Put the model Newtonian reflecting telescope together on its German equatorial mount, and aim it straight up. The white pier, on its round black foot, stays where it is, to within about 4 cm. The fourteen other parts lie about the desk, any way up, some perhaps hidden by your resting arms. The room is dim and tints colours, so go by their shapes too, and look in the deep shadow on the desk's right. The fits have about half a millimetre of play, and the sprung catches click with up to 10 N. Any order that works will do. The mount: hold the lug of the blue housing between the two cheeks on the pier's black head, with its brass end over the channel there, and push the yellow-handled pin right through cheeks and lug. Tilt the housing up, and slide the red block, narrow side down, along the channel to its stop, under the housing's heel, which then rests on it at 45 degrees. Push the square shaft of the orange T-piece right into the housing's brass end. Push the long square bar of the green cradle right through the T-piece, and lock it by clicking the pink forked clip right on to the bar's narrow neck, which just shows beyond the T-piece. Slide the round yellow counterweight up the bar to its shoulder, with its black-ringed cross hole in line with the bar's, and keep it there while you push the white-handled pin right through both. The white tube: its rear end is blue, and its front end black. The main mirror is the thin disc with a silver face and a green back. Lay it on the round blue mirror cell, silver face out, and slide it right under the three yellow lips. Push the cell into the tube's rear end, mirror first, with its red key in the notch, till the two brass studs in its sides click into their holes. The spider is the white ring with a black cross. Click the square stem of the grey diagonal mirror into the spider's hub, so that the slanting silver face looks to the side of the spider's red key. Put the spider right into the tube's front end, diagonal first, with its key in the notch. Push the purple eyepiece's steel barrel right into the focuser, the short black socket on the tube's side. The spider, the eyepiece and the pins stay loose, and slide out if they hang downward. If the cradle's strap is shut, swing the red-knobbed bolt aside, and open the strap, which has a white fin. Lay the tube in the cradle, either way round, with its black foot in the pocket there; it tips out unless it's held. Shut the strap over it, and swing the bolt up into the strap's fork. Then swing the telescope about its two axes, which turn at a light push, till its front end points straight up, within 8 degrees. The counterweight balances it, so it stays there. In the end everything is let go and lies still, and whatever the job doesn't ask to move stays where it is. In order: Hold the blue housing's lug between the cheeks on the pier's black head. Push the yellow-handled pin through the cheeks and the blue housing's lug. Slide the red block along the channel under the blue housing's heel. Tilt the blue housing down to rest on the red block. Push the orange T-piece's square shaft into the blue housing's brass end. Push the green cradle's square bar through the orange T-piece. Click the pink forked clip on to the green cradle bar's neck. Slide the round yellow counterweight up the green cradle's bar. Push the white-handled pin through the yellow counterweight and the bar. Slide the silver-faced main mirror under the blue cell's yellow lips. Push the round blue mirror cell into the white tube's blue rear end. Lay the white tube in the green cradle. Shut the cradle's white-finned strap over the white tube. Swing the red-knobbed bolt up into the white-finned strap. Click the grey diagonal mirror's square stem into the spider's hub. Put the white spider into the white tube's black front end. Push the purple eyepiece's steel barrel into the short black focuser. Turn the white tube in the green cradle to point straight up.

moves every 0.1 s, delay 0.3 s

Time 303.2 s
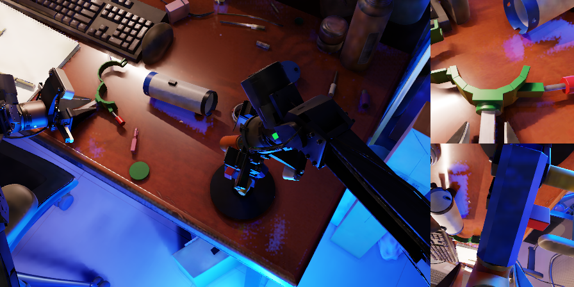C562 R504677343458584534467521408040 L428719392579543544549501413014

L503492500503502498490
L503492500503502498490
L503492500503502498490
L503492500503502498490
L503492500502502497490
L503494499502502498490
L502495500
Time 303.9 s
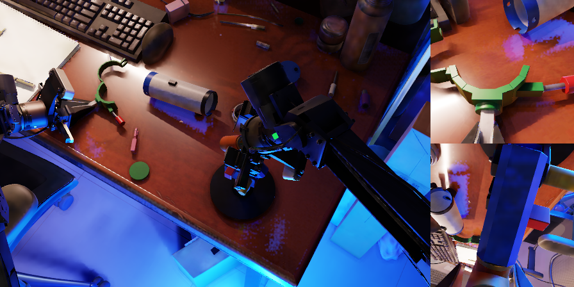C562 R504677343458584534467521408040 L428719392579542544549501413010

L501496500
L501496500
L501496500
L501496500
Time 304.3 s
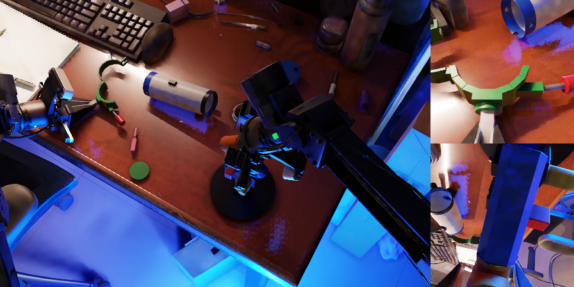C562 R504677343458584534467521408040 L429718392580541544548501412010

L501497500
L501497500
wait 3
R502495499 L500494499
R504491497 L500488499
R507484495 L501475498
R510480494 L501463498
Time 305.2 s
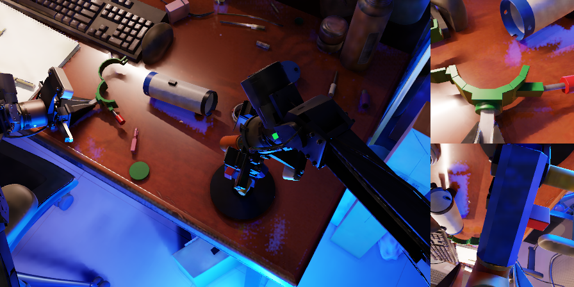C562 R504677342458584533468520408040 L429717391581540544547501412010

R510482495 L509463490501502500490
R509485495 L516470482501503499490
R508487495 L521476477501503499490
R505491497 L515485486
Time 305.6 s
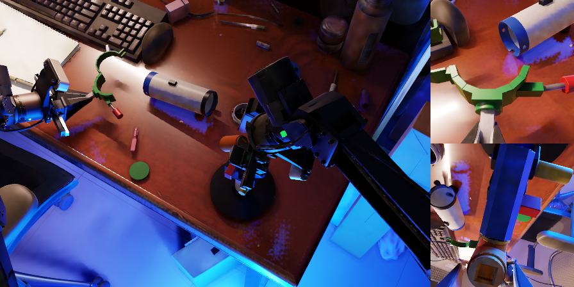C562 R507671340458584534467520408040 L429708391581540544547502412010

R507485495502498500500 L518478483502503499490
R511476491504496500500 L525471474502505499490
R509476491508494500500 L527468472503505499490
R504485493510492500500 L525471475503505498490
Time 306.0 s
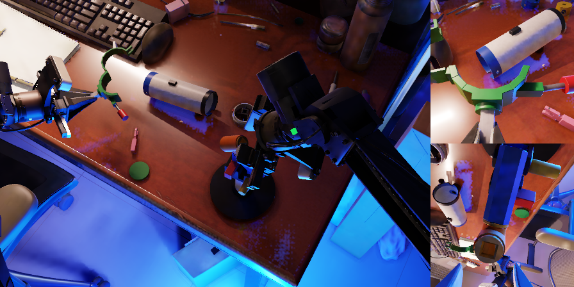C562 R509666338458584533467520408040 L436699382583539541543502410010

R500492495511491500500 L522478478502505499490
R498494499508493501500 L512487487
R497492500509493501500 L513486485500503499490
R498492498510492501500 L517484480500503499490
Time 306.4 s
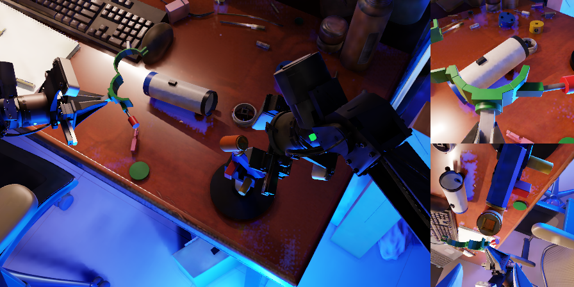C562 R512659334455581538475529408040 L446687372586536536537505407010

R498490497512491501500 L521478477501504499490
R497492500509494501500 L515485485501503499490
R497492500509494500500 L514487485500503499490
R497492498511493500500 L516486481499504499490
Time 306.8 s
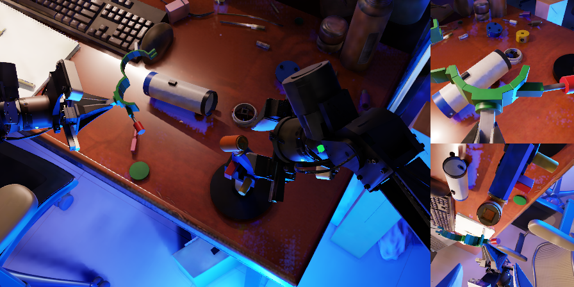C562 R512657332450576542483539409040 L451679366588535533533507406010

R497490497513492500500 L520479477500505499490
R498492500509494500500 L515486484500504499490
R498492500510494500500 L514487485500504499490
R498492498511493500500 L516485482500504499490
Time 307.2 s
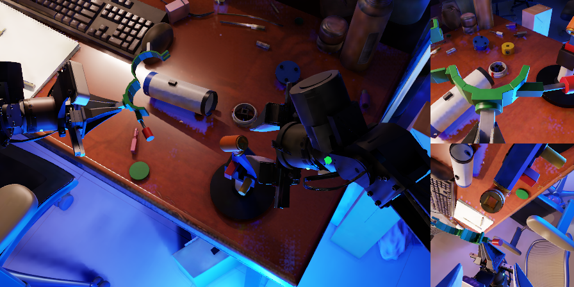C562 R511654330447571546490548413040 L457672359590533529528508404010

R497489497513492501500 L520479477501505499490
R497492500510495501500 L515486484500504499490
R497492500510495500500 L514488485499504499490
R497491499512494500500 L516486482499505500490
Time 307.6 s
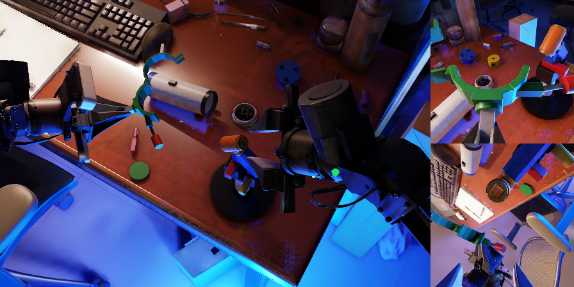C562 R511652328443566549496558419040 L464665352592531524522510403010

R498489498514493500500 L520479478501506499490
R498491500510495500500 L514485485501504499490
R497492500510495500500 L513486486500504499490
R497492498512494500500 L516485482499505499490
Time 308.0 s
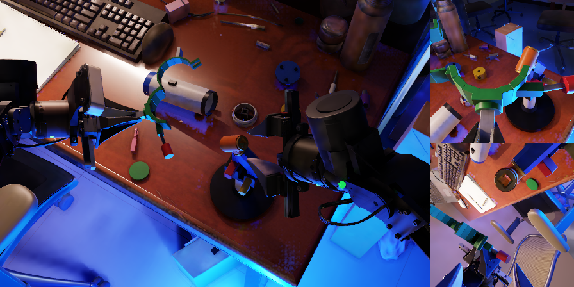C562 R510649326440560553502567426040 L470659345594530518516510402010

R496489497514493500500 L521478478500507499490
R496490499511495500500 L514485485500505499490
R497491499511495500500 L513486485500505499490
R498491498512495500500 L516484482500506500490
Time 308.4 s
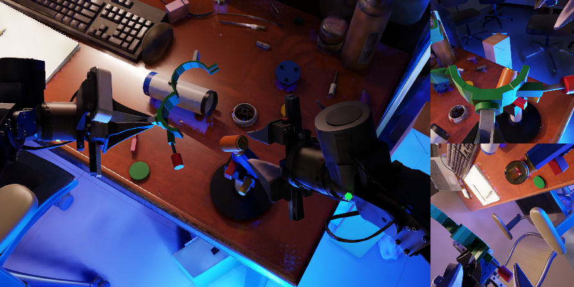C562 R510647325437554556507575434040 L476651338595528512509512401010

R497488497514494500500 L521478478501508499490
R497490500510495500500 L513486485500505499490
R497490499511495500500 L513488486499505499490
R497490497514495500500 L517484483500506500490
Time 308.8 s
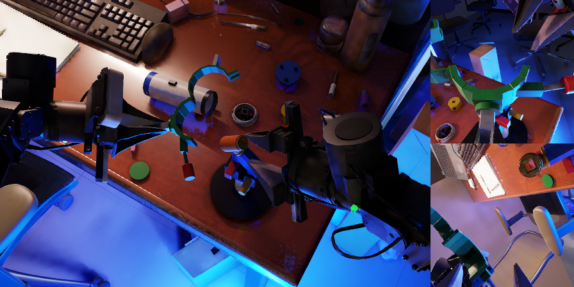C562 R510645323434548558511582445040 L482644331596527504500513401010

R497488497515495500500 L519481480500507499490
R496485497518494500500 L514485484500506499490
R497485496521493499500 L511489488499505500490
R496483495523493499500 L508493492499503500490
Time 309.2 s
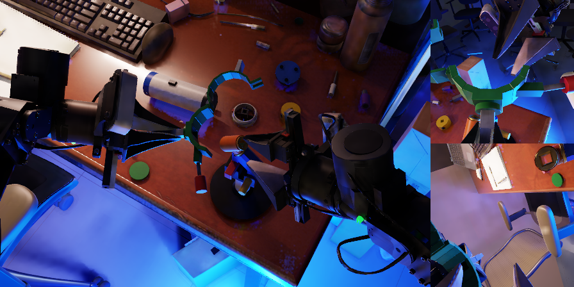C562 R509642321431541559515589456040 L488638324597526496492515402010

R495482494523493500500 L506498495
R495482494523494500500 L503500499
R495482495522494500500
R496486498516496500500 L500502502
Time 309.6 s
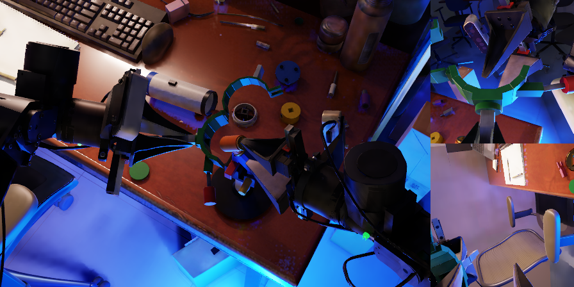C562 R508638318426528561520596480040 L491634320597525491487515402010

R495488499514497500500 L500502502
R495489498514498500500 L501502502
R496490499511499500500 L501502502
R496492503507500500500 L500502502
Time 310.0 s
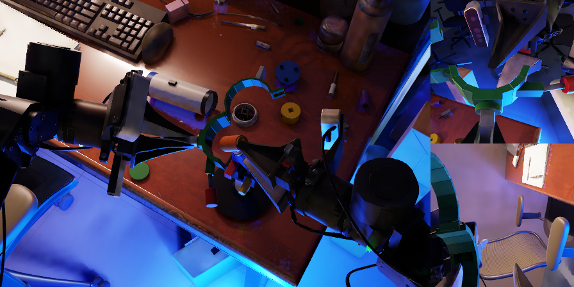C562 R507635316423518561521598498040 L491633319597525491487515402010

R495495506504500500500 L500502502
R493496508503500500500 L500502502
R493494507504500501500 L500503502
R495494505504500501500 L500503502
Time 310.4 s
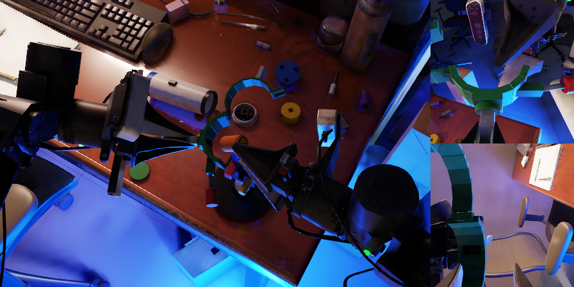C562 R505634316422514561523597507040 L492633319597524491487515402010

R497494503503501501500 L500502502
R499495503503501501500 L500502502
R499495503 L500502502
R500495503 L500502502
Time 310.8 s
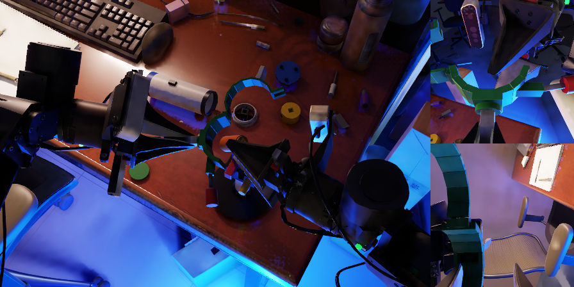C562 R504634317422513561522597508040 L492633319597524491487515402010

R500496503 L501502501
R500496503 L501503501
R500496503 L500502502
R500496503 L500503502
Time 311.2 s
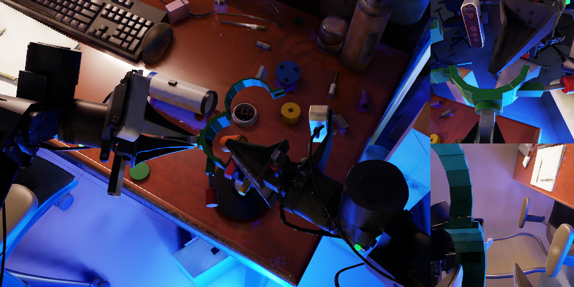C562 R503633317422512561522597509040 L492633319597524491487515402010

R500496503 L500503502
R500496503 L500502502
R500497503 L500502502
R500498502 L500502502
L500502502
L500503502
R498496498501500499500 L500503502
R496494496501500497500 L500502502
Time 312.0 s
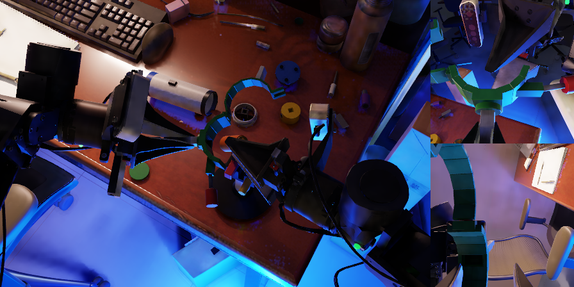C562 R503633317422511561522597510040 L492633319597524491487515402010

R496494493500500496500 L500502502
R496497493500500495500 L501502502
R496497493500500495500 L501502502
R496497493500500495500 L500502502
R496500497500500497500 L500502502
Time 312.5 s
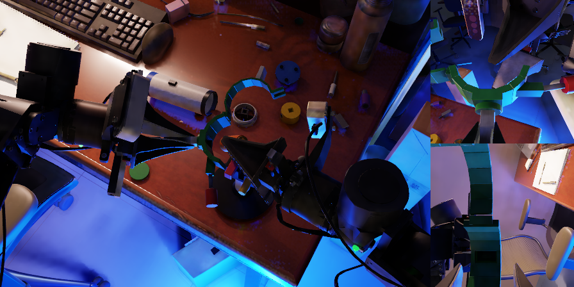C562 R502629315422512562525596512040 L492633319597524491487515402010

R496503501 L500503502
R495504503 L500503502
R494501503 L500502502
R496499502 L500502502
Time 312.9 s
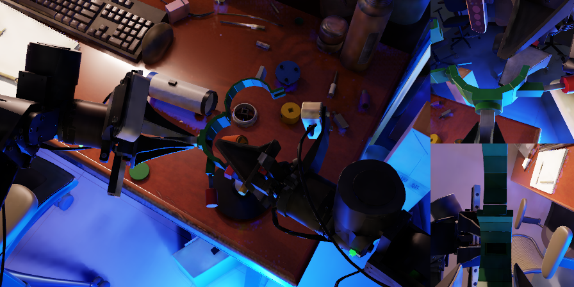C562 R500629314423515562528595512040 L492633319597524491487515402010

R498498500 L500503502
L500503502
L500502502
L501502502
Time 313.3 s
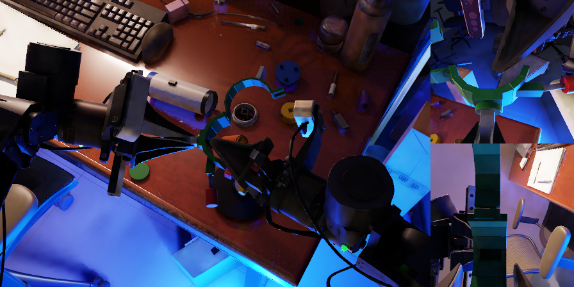C562 R499629315423516562529595512040 L492633319597524491487515402010

L501503502
L500502502
L500502502
L500503502
L500503502
L500502502
L500502502
L500502502
R496502504 L500503502
R492503507 L500502502
R491504507 L501502502
R495501504 L501502502
R496500503 L500503502
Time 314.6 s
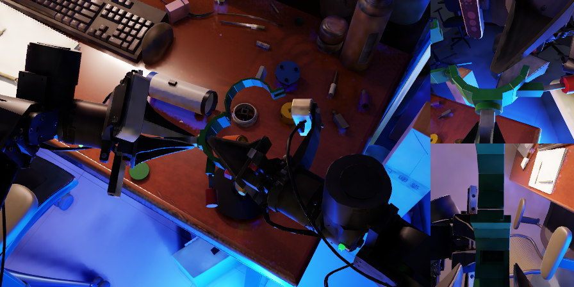C562 R497630317423516562529595512040 L492633319597524491487515402010

R495500504 L500503502
R494501504 L500502502
R495500504 L500502502
R496500503 L500502502
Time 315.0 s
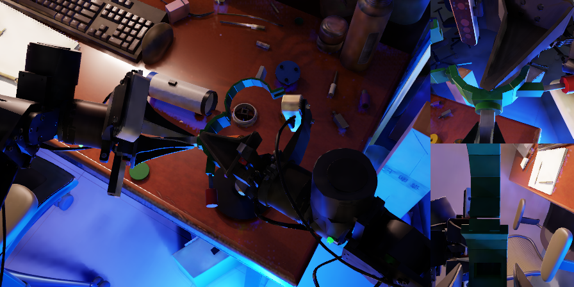C562 R495630318423515562529595512040 L492633319597524491487515402010

R497500503 L500503502
R498500502 L500502502
L500502502
L500503502
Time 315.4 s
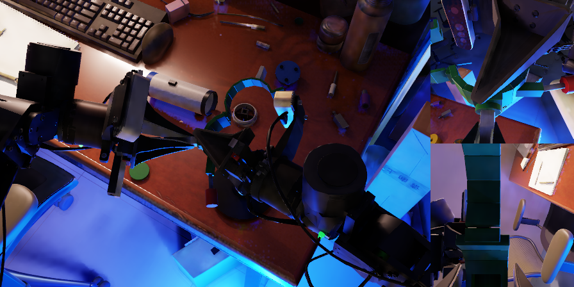C562 R494630320423516562529595512040 L492633319597524491487515402010

L501502502
L501502502
L500503502
L500502502
L500502502
L500502502
L500502502
L500502502
L500502502
L500503502
L500503502
L501502502
R500500500499500501460 L501502502
R500500500499500501460 L500503502
R500500500500500501472 L500503502
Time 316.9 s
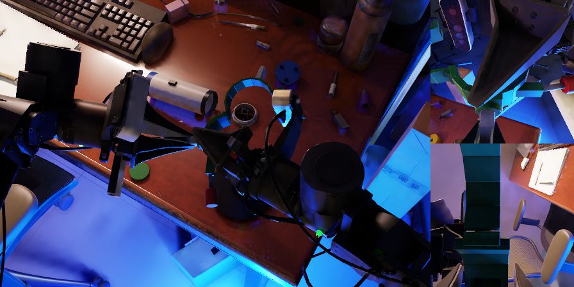C562 R493630320423515562529595512040 L492633319597524491487515402010

R500500500500500501472 L500503502
R500500500500500501472 L500503502
L500503502
L500502502
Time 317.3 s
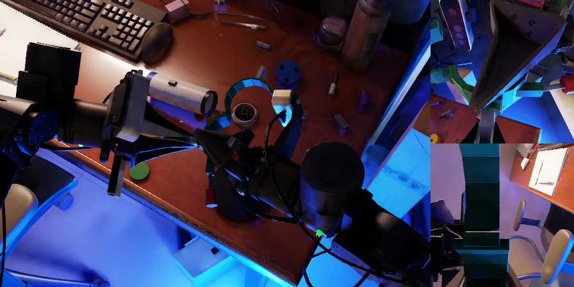C562 R493630320423515562528595512028 L492633319597524491487515402010

L501502501
L501502501
L500502502
L500502502
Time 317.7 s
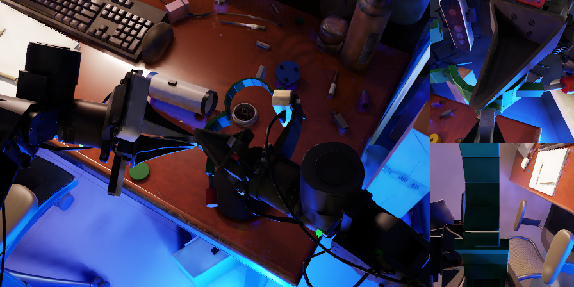C562 R493630320423515562528595512028 L492633319597525492487515402010

L500502501
L500502501
L500502501
L500502501
L501502501
L501502501499501500514
L500501502499501500514
L500501501499500500511
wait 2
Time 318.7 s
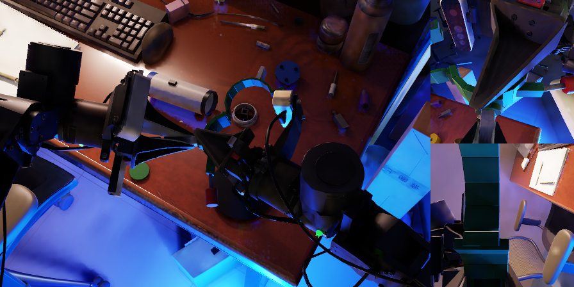C562 R493630320423515562527595511028 L492633320596525491487514402022

hold
hold
L493499501
L487497501
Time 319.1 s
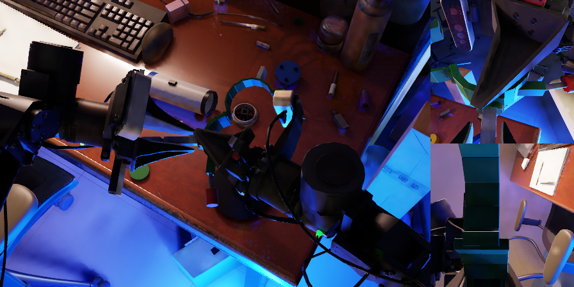C562 R493630320423515562527595511028 L492634320597524491487514402023

L490498500
L491500499
L491499500
L490499501
L494500500
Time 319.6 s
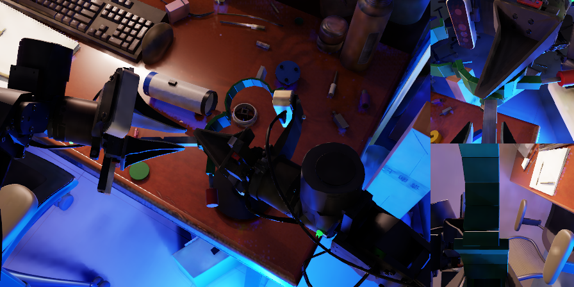C562 R493630320423515562528595512028 L488632320596525491487514402023

L494500500
L494499500
L492499500
L492499499
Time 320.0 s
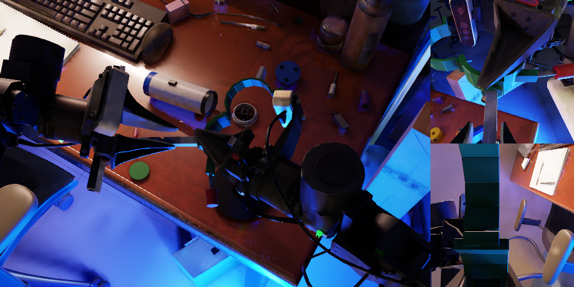C562 R493630320423515562528595512028 L485632320596525491487515402023

L494500499
L497500499
hold
hold
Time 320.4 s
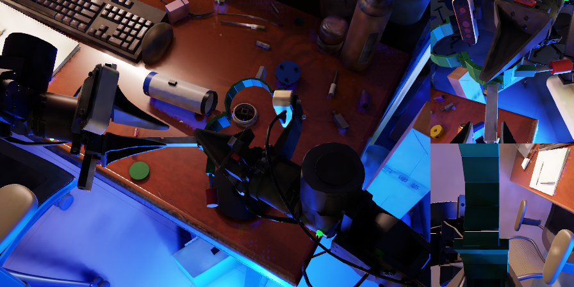C562 R493630320423515562528595512028 L483631320596525491487515402023

hold
hold
hold
hold
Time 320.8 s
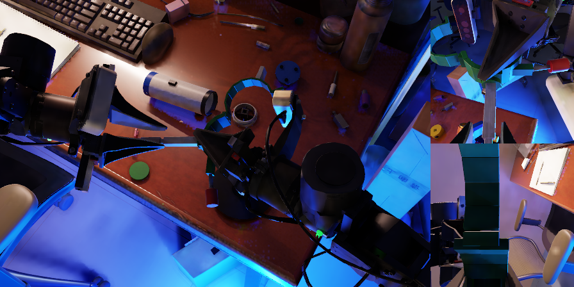C562 R493630320423515562528595512028 L482631320596525491487515402023

hold
R503501501499501498490
R507503502498502497490
R519508505496506494490
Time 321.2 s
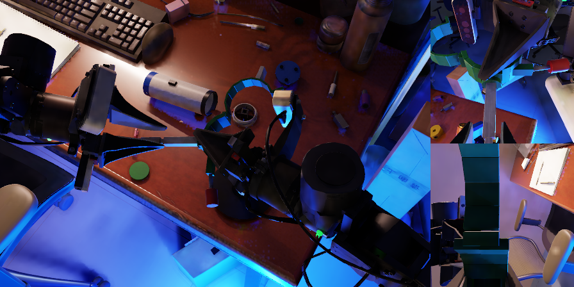C562 R493630320423515562528595512028 L482631320596525490487514402023

R528511507495509491490
R536513509494511488490 L495504501500497502500
R539515510493512487490 L489507501500495503500
R526513506495508491490 L490506501500496503500
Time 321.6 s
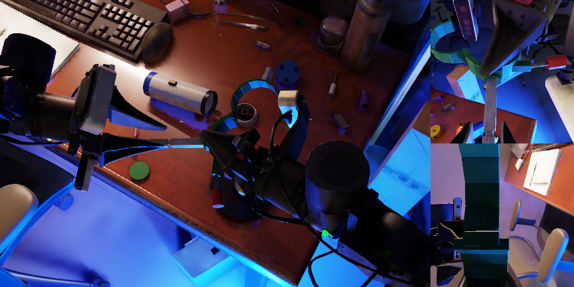C562 R499631321427521565533594507028 L482631320596525490487514402023

R526514506495508491490 L491516501500491504500
R532514507493510489490 L491528500499486505500
R526511506495508491490 L493518504501489504500
R526512506494508491490 L494516507501488502500
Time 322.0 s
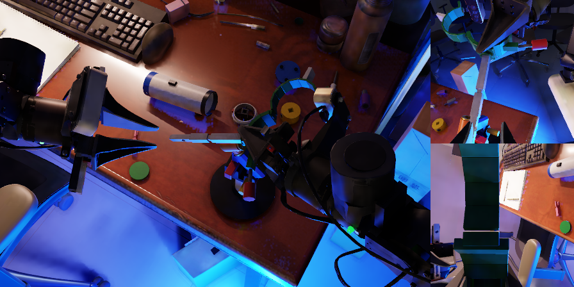C562 R509635323437534570544590497028 L479635320597526496492512401023

R531515507493510489490 L492525506499484500500
R538518509492513487490 L491527506500481498500
R539521510491513486490 L491523509501481496500
R530521509491510488490 L491521509501482493500
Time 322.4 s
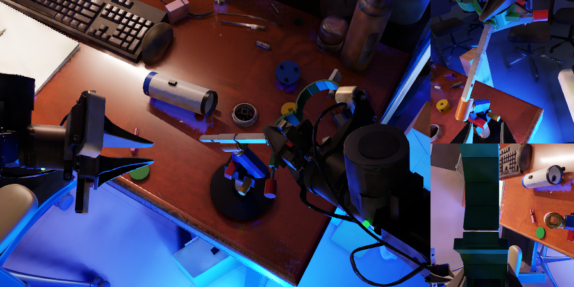C562 R520637325449545574552584485028 L476644319595528510508510401023

R522520508493508490490 L491519509501482491500
R513515504495505494490 L494509509502488494500
R505511503498503496490 L495505509503490493500
R500509503 L494508506503490492500
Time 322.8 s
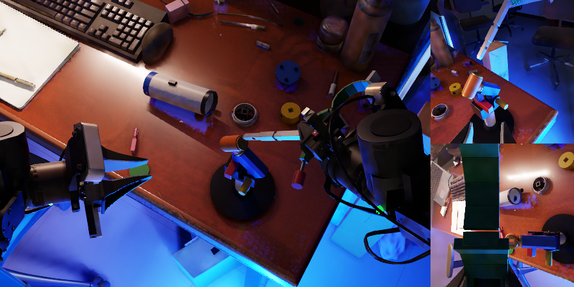C562 R531643328466558574560574470028 L473655319593520529528507404023

R498509504 L494509506502490492500
R499507503 L495501507503492495500
R501505502 L495500506503493495500
R502505501 L495502505502493495500
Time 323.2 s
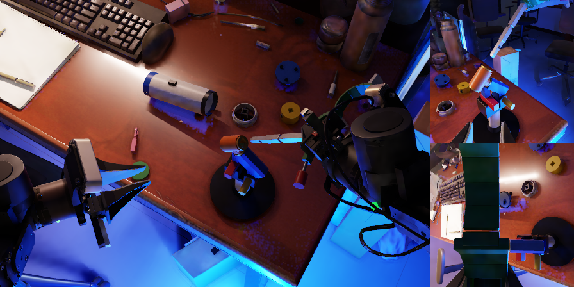C562 R532645329468559574561572468028 L472659320592513536536504407023

R502505501 L495503505502494495500
R502504501 L495501506502494495500
R502504501 L496502506502494495500
R502504501 L496502505502494494500
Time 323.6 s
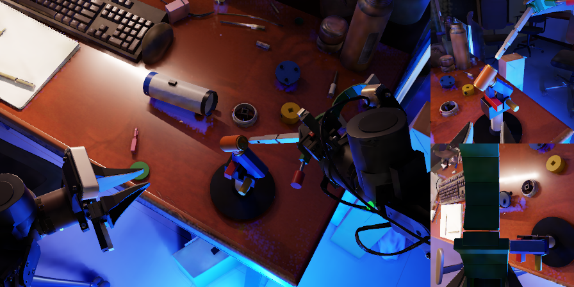C562 R531646329468559574562572468028 L471662320591507541541501409023

R502503501 L496499505503495496500
R502504501 L497496505503496498500
R502504501 L498495504502496499500
R503504501 L498497504501496499500
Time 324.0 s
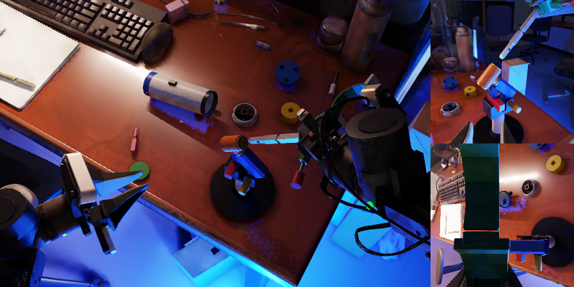C562 R531646329468559574562572469028 L471664320590502544544499410023

R503504501 L497498504501497500500
R502504501 L497498504501497500500
R503504501 L498498504501497500500
R503504501 L498497504502497499500
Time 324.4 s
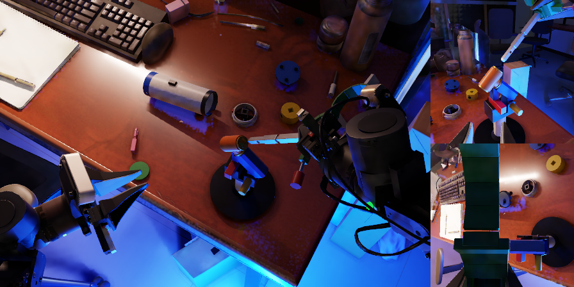C562 R531646329468559574562572469028 L470663321589501545545499411023

R502504501 L498497504502497499500
R502504501 L498497504502497500500
R503504501 L498497504501497500500
R503504501 L498497504501497500500
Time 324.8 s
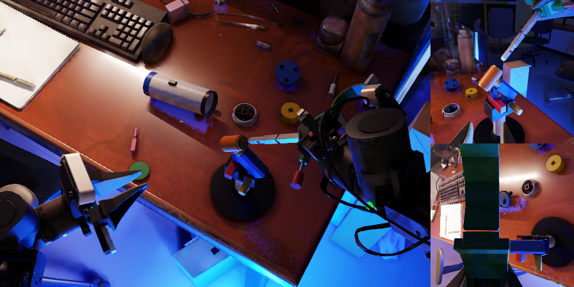C562 R531646329468559574562572469028 L470664321589501545545499411023

R502504501 L498496504502497499500
R503504501 L498496504502497499500
R503504501 L498496504502497500500
R502504501 L498497503501497500500
